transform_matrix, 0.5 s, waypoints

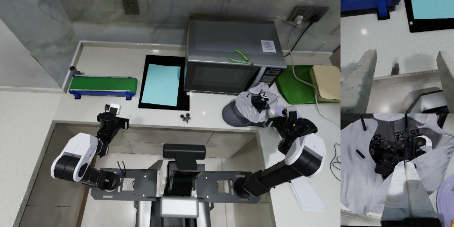R 336 -441 188, 95 15 -28, 15 -99 -3, 4. L 306 283 146, 85 -17 -51, -19 -98 0, 65. Camera -105 49 970, 46 0 -89, 3 -100 2
right matrix: 0.286 0.150 0.946 0.336 0.010 -0.988 0.153 -0.441 0.958 -0.034 -0.284 0.188; gripper: 0.004
left matrix: 0.498 -0.192 0.846 0.306 -0.097 -0.981 -0.166 0.283 0.862 0.000 -0.507 0.146; gripper: 0.065

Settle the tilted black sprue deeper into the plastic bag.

right matrix: 0.258 0.148 0.955 0.341 0.034 -0.989 0.145 -0.440 0.966 -0.005 -0.260 0.218; gripper: 0.000
left matrix: 0.497 -0.192 0.846 0.306 -0.097 -0.981 -0.166 0.283 0.862 0.000 -0.507 0.147
